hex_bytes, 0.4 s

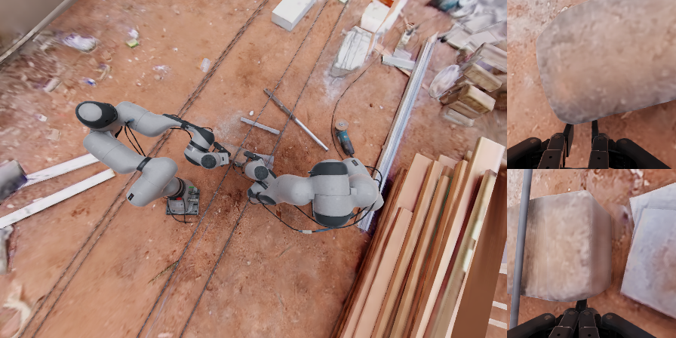R -84 1098 283, -34 88 32, 85 44 -28, 0. L -252 1094 338, -11 94 34, 76 29 -57, 24. Camera 1138, 0 97 23, 100 0 0

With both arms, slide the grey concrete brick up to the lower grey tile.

87B7ED7CE7E980D829FFF89B7BB7BE7EA817843BC5
